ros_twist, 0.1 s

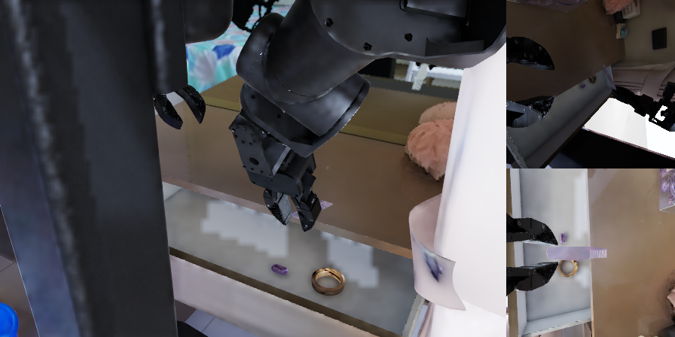R 31 -191 181, 43 2 -90, 6 -100 0, 28. L 169 160 222, -25 -81 -52, -96 29 0, 45. Camera -518 -497 604, 72 51 -47, 58 -82 0

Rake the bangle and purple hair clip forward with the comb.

right_twist: {linear: {x: 0.080, y: -0.012, z: -0.004}, angular: {x: -0.02, y: -0.10, z: 0.01}}
right_gripper: {position: 0.000}
left_twist: {linear: {x: 0.000, y: 0.000, z: 0.000}, angular: {x: 0.00, y: 0.00, z: 0.00}}
left_gripper: {position: 0.046}
